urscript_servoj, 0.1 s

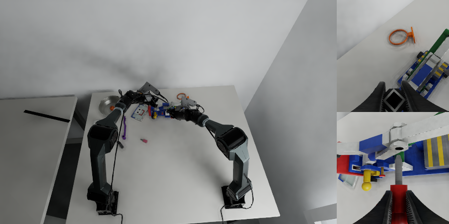R joints 28 112 -74 29 16 15, 430 -33 105, 52 41 -75, -4 -86 -50, 18. L joints -16 121 -94 -51 33 66, 514 68 152, 52 -56 -64, -73 -68 0, 20. Camera -187 15 1029, 57 -2 -82, -4 -100 -1
servoj([0.4971, 1.9529, -1.2907, 0.5006, 0.2715, 0.2676]) # right
rq_move(207) # right
servoj([-0.2801, 2.1071, -1.6465, -0.8819, 0.5674, 1.1501]) # left
rq_move(201) # left

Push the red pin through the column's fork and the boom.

servoj([0.4938, 1.9630, -1.3068, 0.4689, 0.2727, 0.2960]) # right
rq_move(255) # right
rq_move(255) # left
